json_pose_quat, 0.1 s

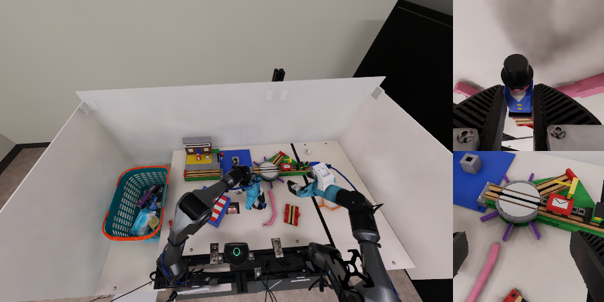R 270 -256 209, 72 25 -65, 33 -94 0, 89. L 235 -103 48, -22 -43 -87, 88 -48 1, 21. Camera -68 77 866, 62 -3 -79, -7 -100 -1
{"right": {"position": [0.270, -0.256, 0.209], "rotation": [0.072, -0.894, -0.152, -0.415], "gripper": 0.089}, "left": {"position": [0.235, -0.103, 0.048], "rotation": [0.134, 0.833, 0.493, -0.214], "gripper": 0.021}}

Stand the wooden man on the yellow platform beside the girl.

{"right": {"position": [0.269, -0.256, 0.209], "gripper": 0.090}, "left": {"position": [0.234, -0.102, 0.055], "rotation": [0.127, 0.834, 0.492, -0.216], "gripper": 0.006}}
